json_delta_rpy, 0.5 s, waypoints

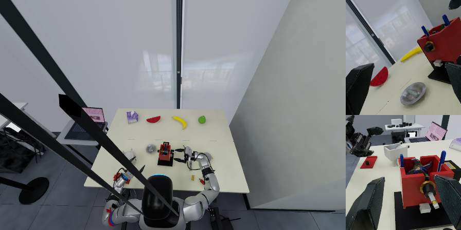R 318 -58 160, 16 98 -6, 99 -17 -1, 58. L 273 187 143, 73 -65 20, -47 -69 -55, 81. Camera -76 -66 1005, 67 3 -74, 1 -100 -3

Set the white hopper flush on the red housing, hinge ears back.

{"right": {"position": {"x": -1.5, "y": -55.3, "z": 4.0}, "rotation": {"roll": -2.8, "pitch": 0.3, "yaw": -7.5}, "grip": 0.74}, "left": {"position": {"x": -19.2, "y": 53.8, "z": -6.2}, "rotation": {"roll": -20.1, "pitch": 17.6, "yaw": 24.3}, "grip": 1.00}}
